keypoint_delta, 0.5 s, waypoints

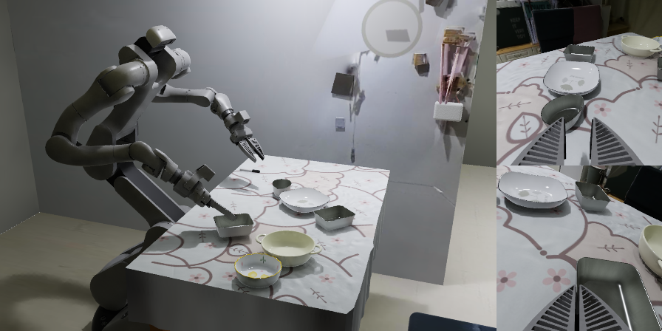R -58 794 1635, 77 63 3, 22 -23 -95, 1. L 42 703 2023, 51 56 -65, -79 0 -62, 34. Camera 842, 0 34 94, 100 0 0

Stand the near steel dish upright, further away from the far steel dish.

R500513503497504518506494478 L500500500503500503496500497
